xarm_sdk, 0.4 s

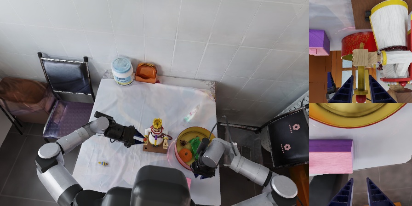R 220 -245 166, -16 3 -99, -15 -99 -1, 23. L 383 79 178, 1 -79 -62, 100 0 2, 26. Camera 28 0 1264, 49 3 -87, 11 -99 2
right.set_servo_cartesian([219.7, -245.2, 166.0, -179.6, 9.6, -8.7])
right.set_gripper_position(190)
left.set_servo_cartesian([383.0, 79.4, 178.0, 178.3, 51.9, 88.4])
left.set_gripper_position(214)

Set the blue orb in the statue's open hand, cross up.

right.set_servo_cartesian([231.0, -307.0, 175.5, -179.7, 9.5, -9.3])
right.set_gripper_position(197)
left.set_servo_cartesian([372.8, 126.7, 186.7, 178.9, 49.7, 89.1])
left.set_gripper_position(224)
